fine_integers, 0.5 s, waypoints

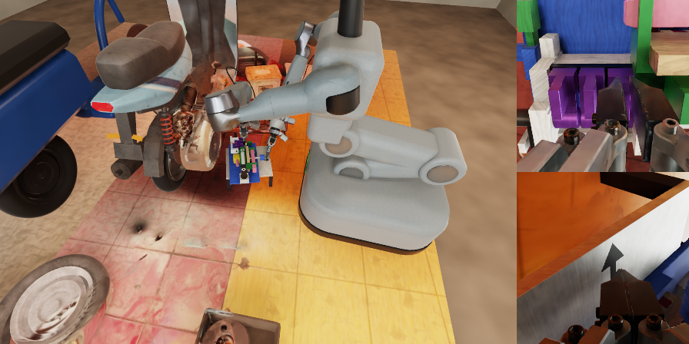R 258 -68 115, 11 75 -66, -25 66 71, 0. L 376 -53 202, 0 0 -100, -35 94 0, 7. Camera 63 880 1126, 16 -63 -76, -97 -25 0
25794,-6792,11537,-2688,26719,11834,0,37568,-5337,20200,5573,-30879,52,666

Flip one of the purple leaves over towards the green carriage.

24486,-6829,11202,-2698,26902,11850,0,37551,-5270,20188,5579,-30835,-21,36
